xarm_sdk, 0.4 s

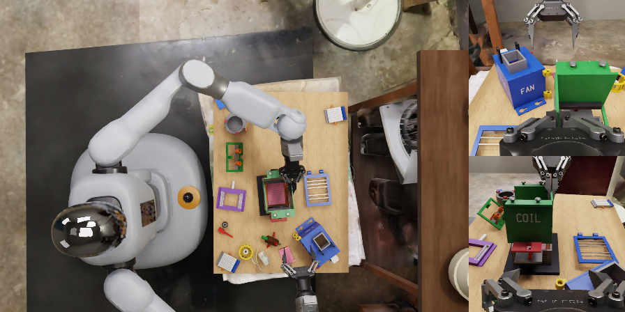R 576 -212 163, 2 84 -54, 100 -2 0, 92. L 579 -16 172, -2 -81 -59, -100 2 0, 4. Camera 343 132 1992, 2 1 -100, 99 -12 2
right.set_servo_cartesian([576.1, -212.0, 162.7, -179.8, -57.1, 88.7])
right.set_gripper_position(769)
left.set_servo_cartesian([579.1, -15.9, 172.1, 179.9, -54.1, -91.0])
left.set_gripper_position(33)

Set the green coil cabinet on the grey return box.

right.set_servo_cartesian([575.9, -211.9, 162.8, -180.0, -57.1, 88.8])
right.set_gripper_position(770)
left.set_servo_cartesian([580.8, -16.7, 169.7, 180.1, -54.1, -91.2])
left.set_gripper_position(0)
